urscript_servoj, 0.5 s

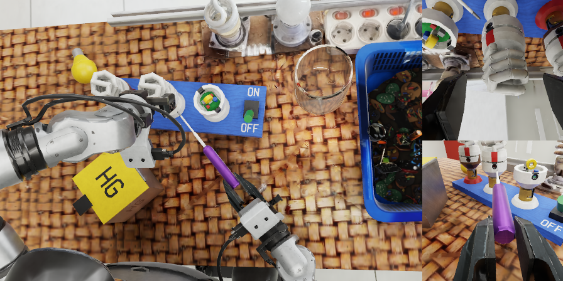R joints 30 -32 13 -25 21 -18 24, 188 -96 84, 76 64 -11, 64 -77 -1, 18. L joints -130 46 -112 -10 6 -10 -58, 318 38 161, 45 1 -89, -1 100 1, 68. Camera 145 -202 853, 15 19 -97, 4 -98 -18
servoj([0.5234, -0.5638, 0.2190, -0.4392, 0.3617, -0.3195, 0.4129]) # right
rq_move(199) # right
servoj([-2.2700, 0.8036, -1.9504, -0.1800, 0.1062, -0.1724, -1.0072]) # left
rq_move(38) # left

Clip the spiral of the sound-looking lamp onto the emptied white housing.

servoj([0.5219, -0.5658, 0.2257, -0.4435, 0.3601, -0.3153, 0.4155]) # right
rq_move(246) # right
servoj([-2.2744, 0.8088, -1.9565, -0.1739, 0.1069, -0.1751, -1.0070]) # left
rq_move(33) # left
